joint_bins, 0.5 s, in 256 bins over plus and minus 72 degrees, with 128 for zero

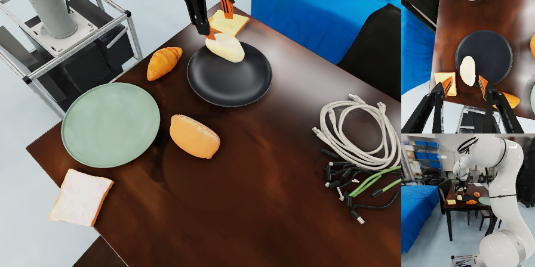R joints 15 -30 -85 7 -35 3, 709 212 93, 33 16 -93, 15 -98 -11, 89. Camera 1087 -282 633, -31 33 -89, 74 68 0

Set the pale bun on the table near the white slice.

128 124 128 129 132 127 158
